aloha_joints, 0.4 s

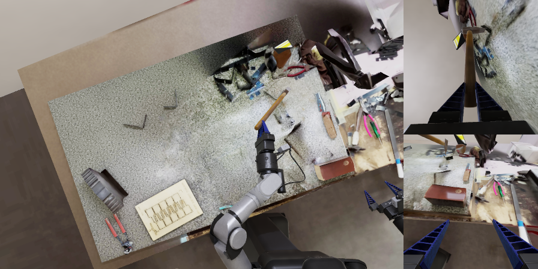R joints 39 -65 -59 -123 -105 57 -115, 339 -424 126, 75 29 -59, 38 -92 3, 103. L joints 60 165 72 -92 38 48 91, 659 115 202, 91 -7 -40, -37 23 -90, 24. Camera 568 389 1479, 4 0 -100, -4 -100 0
[1.050, 2.882, 1.253, -1.612, 0.661, 0.844, 1.588, 0.23, 0.680, -1.143, -1.021, -2.144, -1.832, 1.003, -2.004, 1.00]

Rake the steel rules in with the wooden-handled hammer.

[1.091, 2.937, 1.261, -1.486, 0.621, 0.753, 1.591, 0.00, 0.680, -1.143, -1.021, -2.144, -1.832, 1.003, -2.004, 1.00]
